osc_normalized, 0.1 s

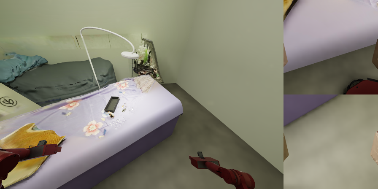R 518 -402 -19, 52 2 -85, 0 -100 -2, 74. L 466 495 236, 39 9 -92, 23 -97 0, 74. Base. Head 0 40. Camera 269 1 809, 76 1 -65, 1 -100 0

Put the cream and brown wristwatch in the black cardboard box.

[0.000, 0.000, 0.000, 0.000, 0.000, 0.000, -1.00, 0.000, 0.000, 0.000, 0.000, 0.000, 0.000, -1.00, 0.031, 0.010, -0.014, 0.000, 0.000]
